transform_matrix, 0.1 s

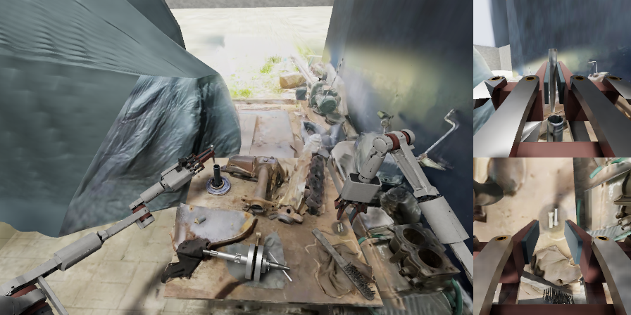R 577 -367 75, 1 0 -100, -20 -98 -1, 33. L 783 112 203, 57 -78 25, -81 -59 0, 8. Base. Camera 111 -1 745, 76 1 -64, 0 -100 -2
right matrix: 0.979 -0.202 0.012 0.577 -0.202 -0.979 0.005 -0.367 0.011 -0.007 -1.000 0.075; gripper: 0.033
left matrix: -0.149 -0.809 0.568 0.783 0.202 -0.588 -0.784 0.112 0.968 -0.002 0.251 0.203; gripper: 0.008
base: 0.000 0.000 0.000

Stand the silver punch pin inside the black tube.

right matrix: 0.979 -0.202 0.012 0.578 -0.202 -0.979 0.005 -0.367 0.011 -0.007 -1.000 0.073; gripper: 0.032
left matrix: -0.147 -0.810 0.568 0.783 0.205 -0.587 -0.783 0.110 0.968 0.001 0.252 0.202; gripper: 0.000
